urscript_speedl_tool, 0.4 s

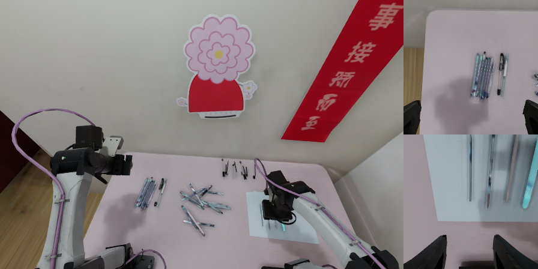R 308 780 222, 0 100 -2, 100 0 -9, 40. L -295 585 343, 1 88 48, 100 1 -4, 90. Camera 896, 2 76 65, 100 -3 0

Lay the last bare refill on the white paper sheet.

speedl(in_tool([-0.001, -0.001, 0.001, 0.00, 0.01, 0.00]), a=5) # right
rq_move(141) # right
speedl(in_tool([0.000, 0.000, 0.000, 0.00, 0.00, 0.00]), a=5) # left
rq_move(0) # left
